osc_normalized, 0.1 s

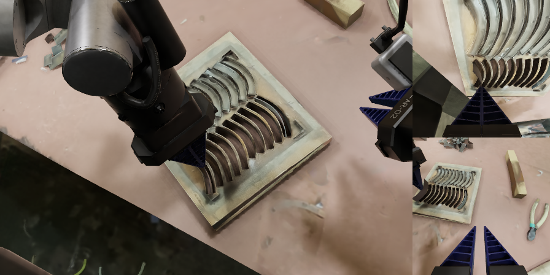R 460 -157 123, 23 67 -70, 95 -32 0, 18. L 316 43 61, -12 -21 -97, 88 -48 -1, 2. Camera 203 -162 698, 22 31 -93, 41 -89 -20

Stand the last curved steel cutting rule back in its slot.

[0.000, 0.000, 0.000, 0.000, 0.000, 0.000, 0.65, 0.004, 0.001, -0.023, 0.000, 0.000, 0.000, 1.00]
